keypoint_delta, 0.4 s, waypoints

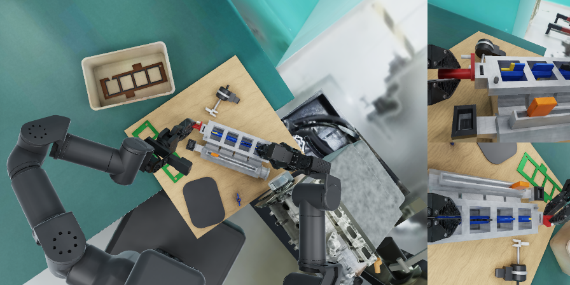R 161 1411 43, -55 81 19, 34 1 94, 4. L -83 1436 130, 55 67 51, -24 71 -66, 16. Camera 1532, 0 100 5, 100 0 0

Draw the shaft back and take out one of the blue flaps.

R500501499502499506499499498 L490499503504491508496513488
